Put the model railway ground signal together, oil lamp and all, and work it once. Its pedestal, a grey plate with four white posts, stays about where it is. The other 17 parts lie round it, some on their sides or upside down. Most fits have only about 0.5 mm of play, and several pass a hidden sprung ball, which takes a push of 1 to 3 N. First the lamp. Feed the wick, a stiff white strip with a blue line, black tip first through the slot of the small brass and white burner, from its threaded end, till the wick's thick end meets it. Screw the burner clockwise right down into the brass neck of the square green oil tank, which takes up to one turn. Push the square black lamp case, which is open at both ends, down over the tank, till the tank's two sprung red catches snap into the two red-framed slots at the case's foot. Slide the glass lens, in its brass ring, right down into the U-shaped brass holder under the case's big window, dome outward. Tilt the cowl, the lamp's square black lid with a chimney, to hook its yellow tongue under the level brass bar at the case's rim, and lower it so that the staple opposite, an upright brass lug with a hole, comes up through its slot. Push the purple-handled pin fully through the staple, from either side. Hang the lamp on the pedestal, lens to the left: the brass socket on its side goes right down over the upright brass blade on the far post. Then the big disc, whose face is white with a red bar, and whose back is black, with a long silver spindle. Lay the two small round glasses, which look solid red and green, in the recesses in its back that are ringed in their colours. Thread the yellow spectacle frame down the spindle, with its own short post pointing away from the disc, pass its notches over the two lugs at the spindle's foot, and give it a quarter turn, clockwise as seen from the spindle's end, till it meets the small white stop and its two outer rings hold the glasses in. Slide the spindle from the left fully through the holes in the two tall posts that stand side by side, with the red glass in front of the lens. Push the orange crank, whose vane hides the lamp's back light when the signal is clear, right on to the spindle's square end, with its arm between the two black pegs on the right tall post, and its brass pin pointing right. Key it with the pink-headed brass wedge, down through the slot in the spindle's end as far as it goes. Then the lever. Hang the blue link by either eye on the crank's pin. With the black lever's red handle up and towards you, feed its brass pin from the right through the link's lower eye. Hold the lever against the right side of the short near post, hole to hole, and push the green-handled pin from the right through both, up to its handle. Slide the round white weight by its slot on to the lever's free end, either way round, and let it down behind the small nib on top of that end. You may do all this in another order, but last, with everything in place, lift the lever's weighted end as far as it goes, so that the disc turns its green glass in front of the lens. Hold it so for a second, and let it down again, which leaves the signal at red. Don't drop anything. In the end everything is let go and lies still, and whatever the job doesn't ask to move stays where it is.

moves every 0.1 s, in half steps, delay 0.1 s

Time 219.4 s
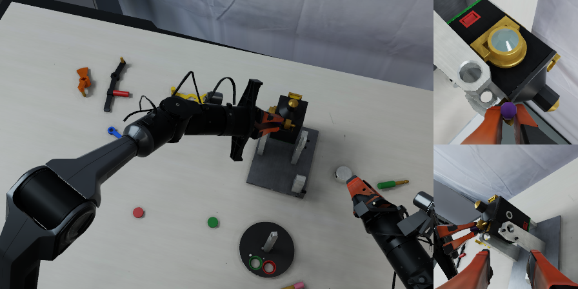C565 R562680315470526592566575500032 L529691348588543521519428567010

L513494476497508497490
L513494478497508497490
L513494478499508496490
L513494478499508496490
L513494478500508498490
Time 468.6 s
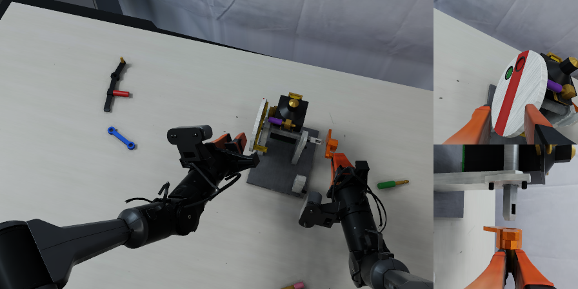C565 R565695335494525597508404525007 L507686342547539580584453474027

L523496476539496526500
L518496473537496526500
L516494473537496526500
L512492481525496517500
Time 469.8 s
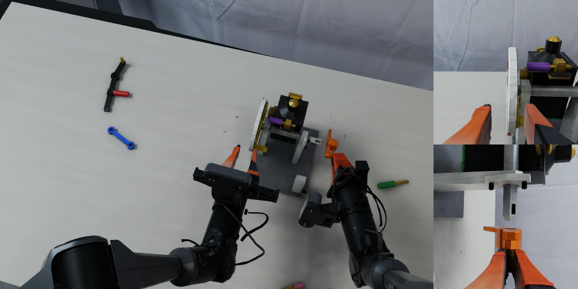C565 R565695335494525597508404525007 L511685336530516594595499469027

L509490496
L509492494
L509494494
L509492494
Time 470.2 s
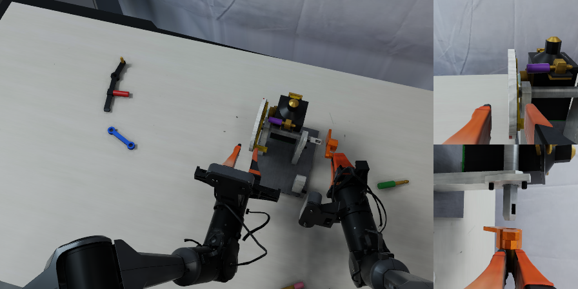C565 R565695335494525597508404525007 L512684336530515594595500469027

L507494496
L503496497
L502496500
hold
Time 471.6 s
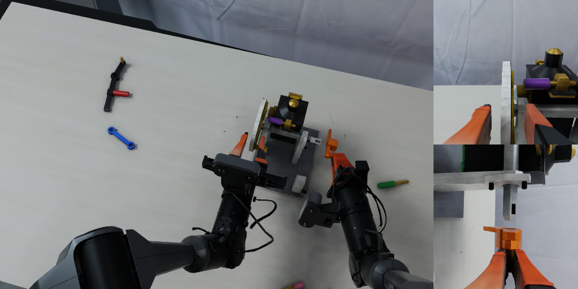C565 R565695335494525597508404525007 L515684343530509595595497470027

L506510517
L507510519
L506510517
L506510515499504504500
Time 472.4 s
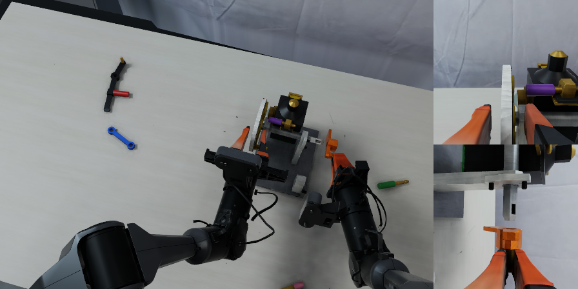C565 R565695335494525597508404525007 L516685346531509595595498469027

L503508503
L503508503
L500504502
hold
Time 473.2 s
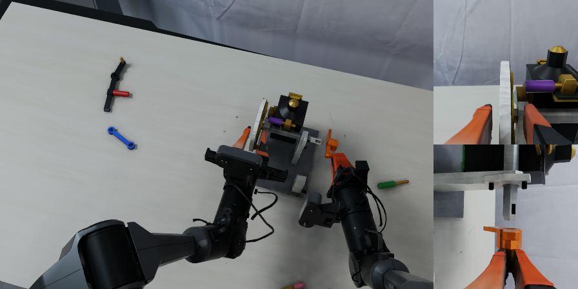C565 R565695335494525597508404525007 L516685346532511594595498468023

L500500500500500500495
L500500500500500500495
L500500500500500500495
L500500500500500500495
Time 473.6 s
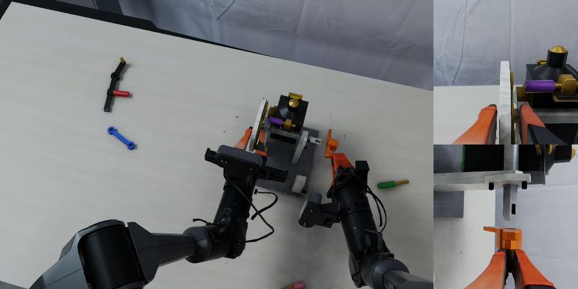C565 R565695335494525597508404525007 L516685346532511594595498468016

L500500500500500500495
L500500500500500500495
L500500500500500500495
L500500500500500500495
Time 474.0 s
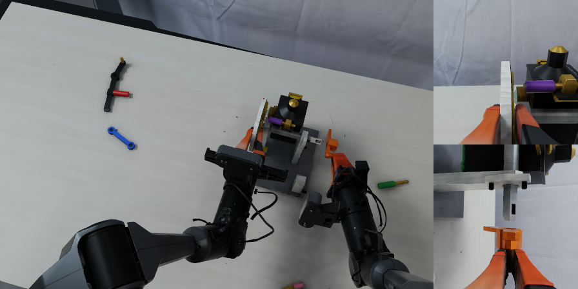C565 R565695335494525597508404525007 L516685347532511594595498468009

L501500498500500500495
L503500497500500500495
L503500497500500500495
L501500498500500500495
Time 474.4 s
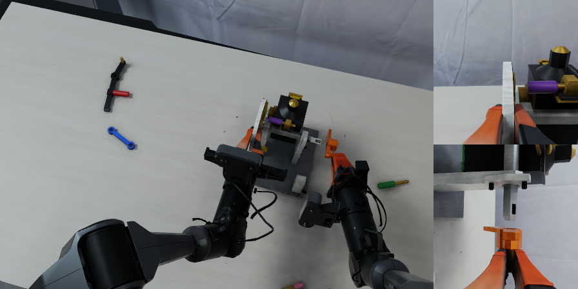C565 R565695335494525597508404525007 L516685347532511594595498468008

L500500500500500500508
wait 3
L500496502496500501500
L501492504492500502500
L501490506488500503500
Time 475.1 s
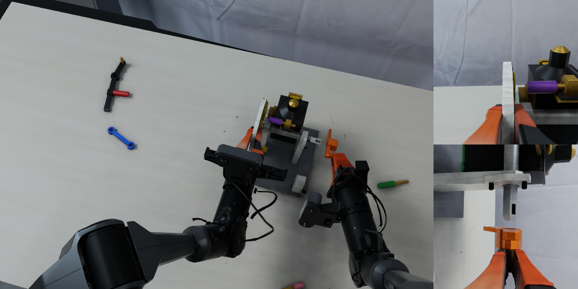C565 R565695335494525597508404525007 L516685347531512594595499469008

L503488505484502504500
L504488507484502504500
L504486509484502504500
L504486509486502503500
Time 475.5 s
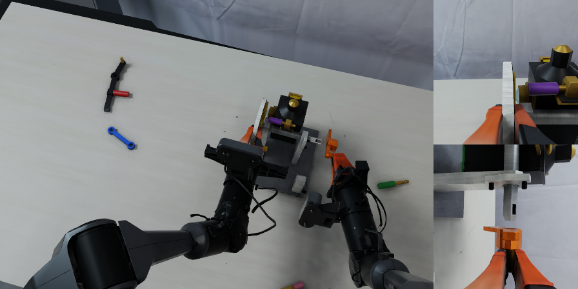C565 R565695335494525597508404525007 L516685348531520593595499469008

L500500500500500500500
L500500500500500500500
hold
hold
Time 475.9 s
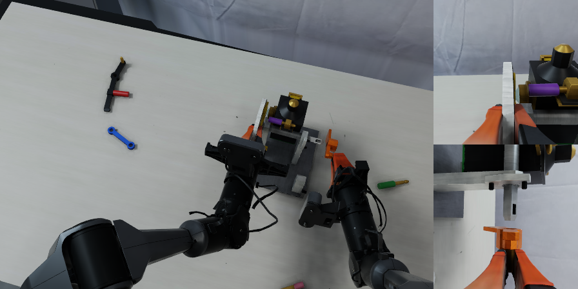C565 R565695335494525597508404525007 L516685348530522593595499469008

hold
L500496502496500501500
L501494504492500502500
L501494506490500502500
L502492508488502503500
L502492510486502503500
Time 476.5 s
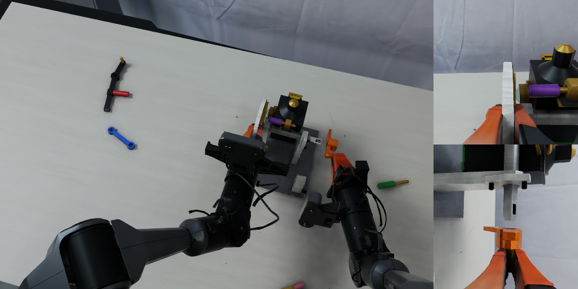C565 R565695335494525597508404525007 L517684348530527592595499469009

L502492510486502503500
L500500500500500500500
L500500500500500500500
hold
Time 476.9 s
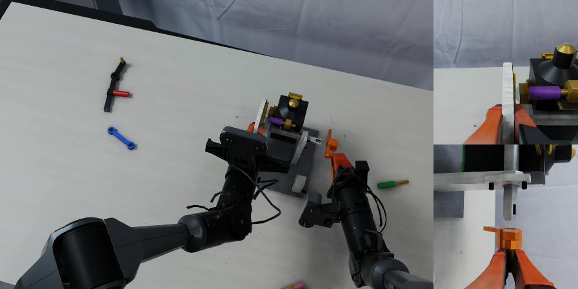C565 R565695335494525597508404525007 L517684349530530591595499469009

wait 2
L500498502496500501500
L501496504494500501500
L501496506492500502500
L501496506490502502500
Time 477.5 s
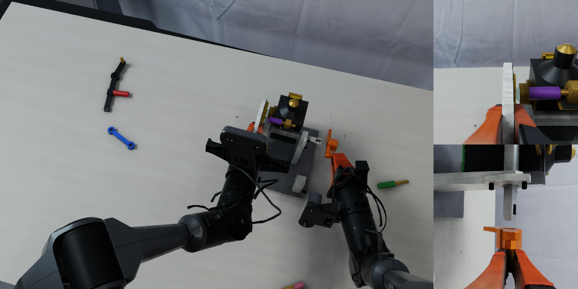C565 R565695335494525597508404525007 L517684349529532590595499470009

L502494508488502503500
L502494508488502503500
L502494510488502503500
L502494510488502503500
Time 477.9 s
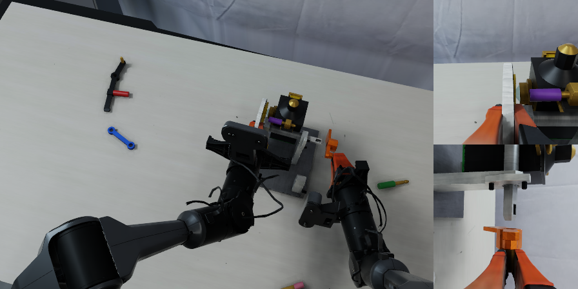C565 R565695335494525597508404525007 L517683350528536589595499470009

L502494508492502502500
L501496506
L501496504
L501496504
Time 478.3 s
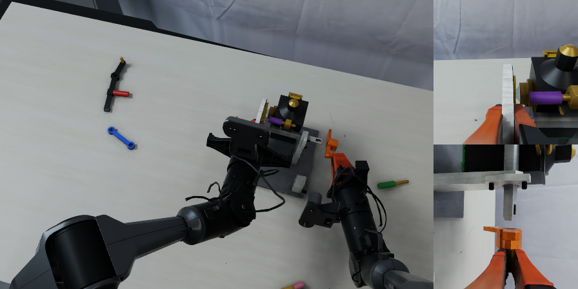C565 R565695335494525597508404525007 L517683351528539588595499470009

L501496504
L500498502
L500498502
hold
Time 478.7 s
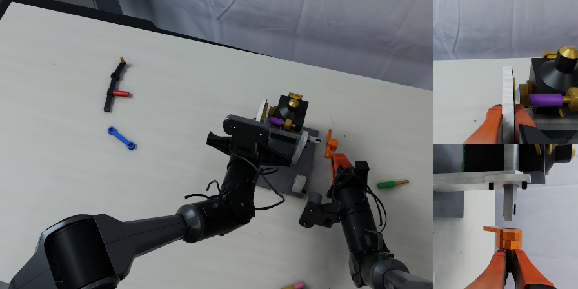C565 R565695335494525597508404525007 L517683351529540587595499469008

hold
hold
hold
R502500500502498500494
R502502500506498499494
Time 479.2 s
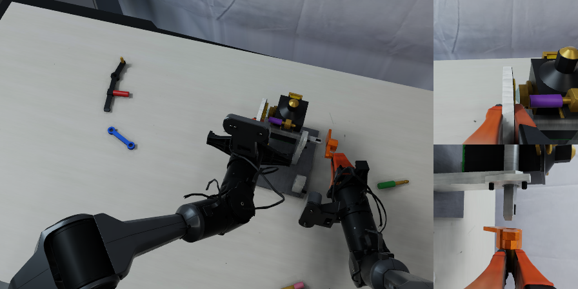C565 R565695335493524597508403525007 L518683351529540587595499469008

R498502500
R492500502
R490498502
R486498503
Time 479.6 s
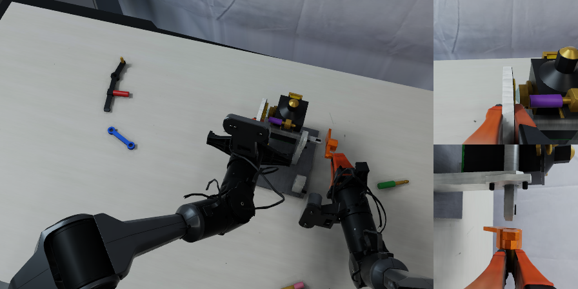C565 R565695335493522597508403523007 L518683351529540587595499469008

R490498502
R495498503
hold
hold
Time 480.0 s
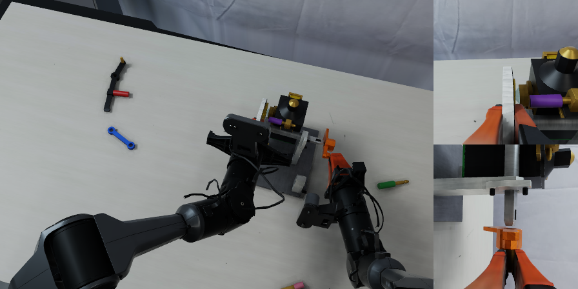C565 R563695335493522597507403523007 L518683351529540587595499469008

hold
hold
hold
hold
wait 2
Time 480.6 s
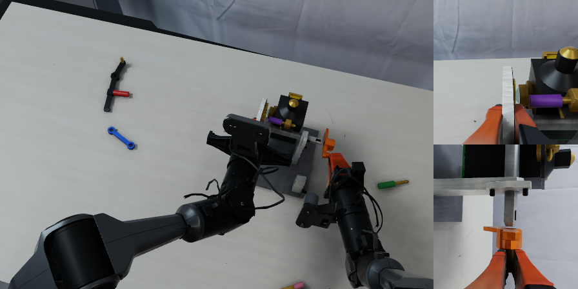C565 R563695335493522597507403523007 L518683351529540587595499469008

R495498503 L501500498
R489498507 L503500495
R485498508498498500494 L505502495
R489500507 L505502495
R487498505 L507502494500504500500
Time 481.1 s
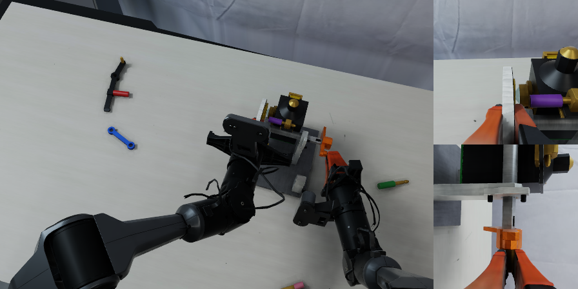C565 R562695336493523597507403523007 L517683351529540587595498469008

R484496504 L512502491500506498500
R481496505500496500494 L516504488498506499500
R475494506502494500494 L521504485498508499500
R471494507502492500494 L526504481498510499500
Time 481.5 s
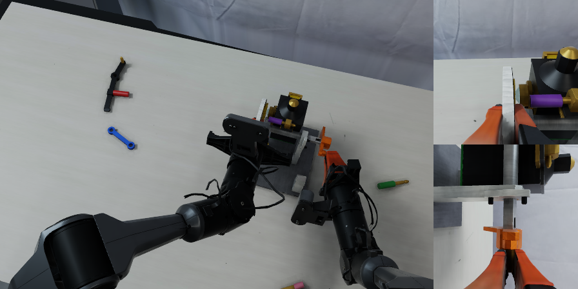C565 R562695336494523597508403523007 L517683351529540587595498469008

R469492508502492500494 L526504481497510497500
R465492508501492498494 L524504482497510497500
R459494510501490498494 L524504482498510499500
R457494510501490498494 L526504481498510499500
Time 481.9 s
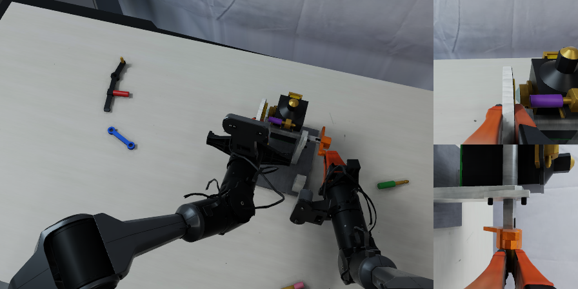C565 R559695337494523597508403523007 L517683351529540587595498469008

R457494510501490498494 L526504481498510499500
R467494508502494500494 L524504482498510499500
R471494507 L522504482498510499500
R470494505 L522504482498508499500
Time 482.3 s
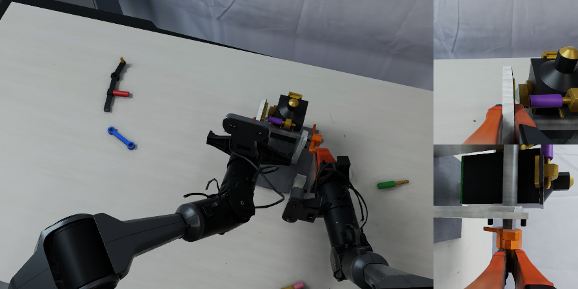C565 R556695338493523597508403523007 L518683351529540587595498469008

R470494505 L520504483498508499500
R470494505501494498494 L524504482498510499500
R472492505501494498494 L528504479496512499500
R474492502502492500494 L531506476495512497500
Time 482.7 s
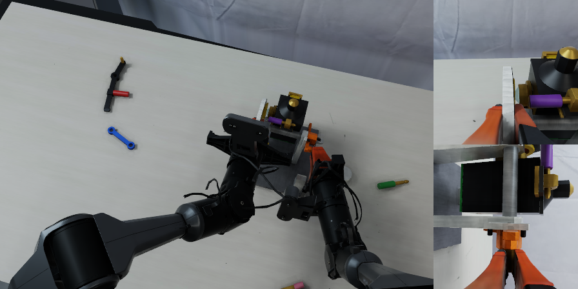C565 R554695338493523597508403523007 L518683351529540587595498469008

R474492502504492499494 L535506473495514497500
R474492502504490499494 L535506473495514497500
R474492502504490499494 L533506476495514497500
R474492502502492500494 L533506474495514497500
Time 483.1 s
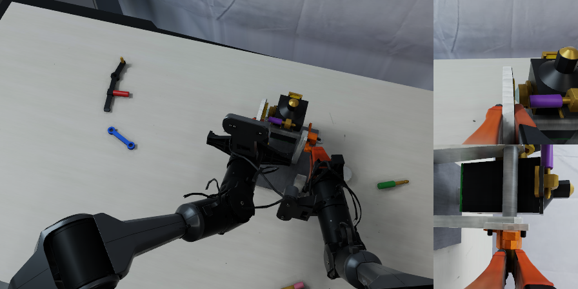C565 R554695338493523597508403523007 L518683351529540587595498469008

R474492502504492499494 L533506474496514499500
R474492502504490499494 L533506476496514499500
R474492502502492500494 L533506476496514499500
R476492502502492500494 L533506474496514499500
R476492502504492499494 L533506474496514499500
R490496500502496500514 L526504479496510499500
R504500501500502500514 L517504486498506500500
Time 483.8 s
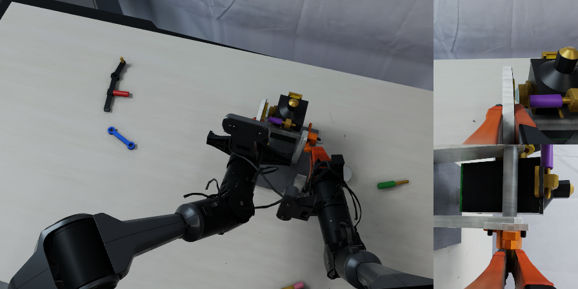C565 R554695339493523597508403523010 L518683351529540587595498469008

R504500499500502500510 L510502491498504500500
R506504499 L503500497500502502500
R508504498 L497498503500498502500
R508504498 L487498507500494502500
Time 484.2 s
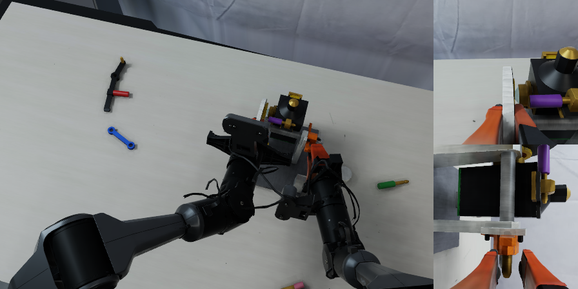C565 R553694339492522597507403522020 L518683351529540587595498469008

R519504495 L489498507
R531504492 L489498507
R546504487 L489498507
R557504480 L489498507
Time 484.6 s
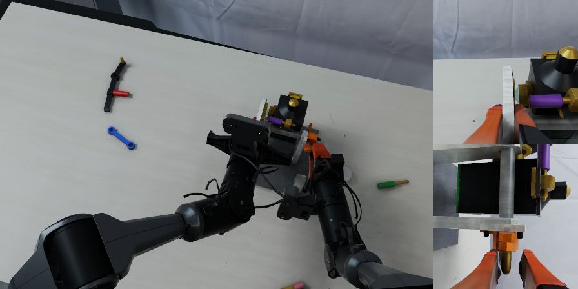C565 R556694339493522597507403522020 L518683351529540587595498469008

R571500477497504503500 L489498507
R579494477497506505500 L489498507
R582474482498512511500 L491498506
R579460485498516517500 L493498504
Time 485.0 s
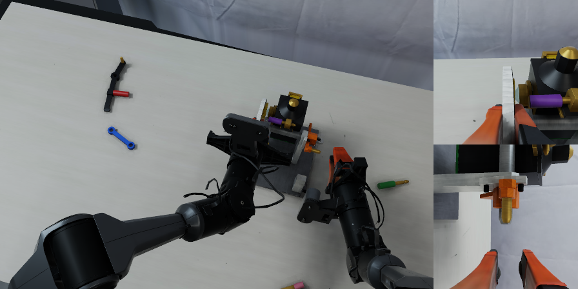C565 R569692336496521598511403522020 L518683351529540587595498469008

R563464489496516515500 L493498504
R555456491495520522500 L493498504
R554444493496524526500 L493500504
R550432492497528532500 L495500503
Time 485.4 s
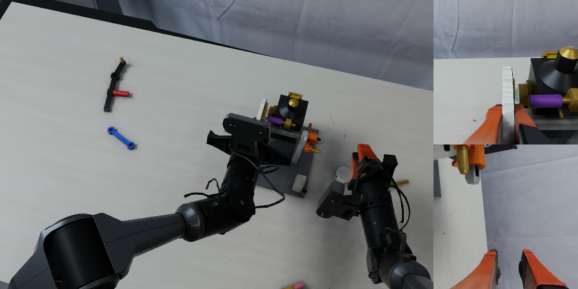C565 R576685335502523597521405522020 L518683351529541587595498469008

R545430491498528535500 L495498503
R540432486499528539500 L495498503
R533436484499528539500 L495500503
R525458486501520529500 L495500503
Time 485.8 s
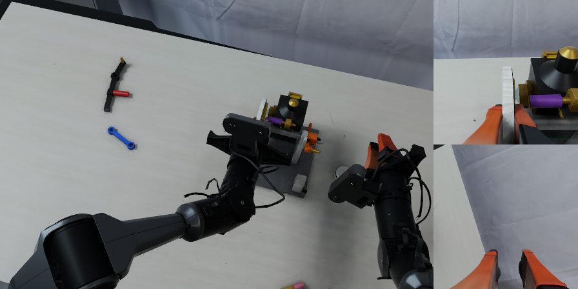C565 R581673334512524596543411516020 L518683351529541587595498469008

R519462485500518527500 L495500503
R515464484500514525500 L495500503
R513462485500514527500 L497500503
R509472487501510520500 L497500503
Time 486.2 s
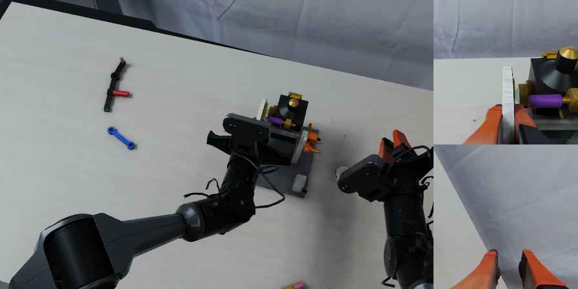C565 R583668332516525596554417512020 L518683351529540587595498469008

R507478488500510516500 L497500503
R505480488500508516500 L497500503
R505478488502508516500 L497500503
R505478488501508514500 L497500503
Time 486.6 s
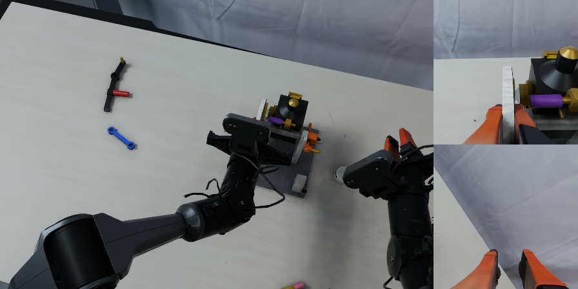C565 R583665331518525595560421510020 L517683351529540587595498469008

R505478488501506514500 L497500503
R503480489501506514500
R503482489501506512500
R504488491500504508500
